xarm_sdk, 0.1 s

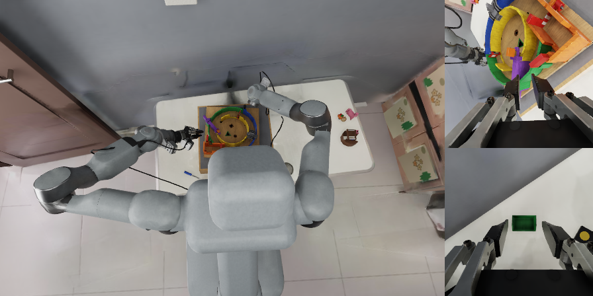R 695 -225 30, 44 -27 -86, -52 -85 0, 51. L 398 136 198, 34 -66 -67, -54 44 -71, 17. Camera -43 50 1316, 31 -1 -95, -5 -100 0
right.set_servo_cartesian([695.3, -225.0, 29.6, -179.8, -31.1, -31.5])
right.set_gripper_position(435)
left.set_servo_cartesian([398.2, 136.0, 197.7, -133.1, -12.1, -141.8])
left.set_gripper_position(146)

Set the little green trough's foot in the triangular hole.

right.set_servo_cartesian([698.1, -226.7, 23.5, -179.8, -31.2, -31.3])
right.set_gripper_position(442)
left.set_servo_cartesian([398.3, 136.2, 197.8, -133.1, -12.0, -141.9])
left.set_gripper_position(160)
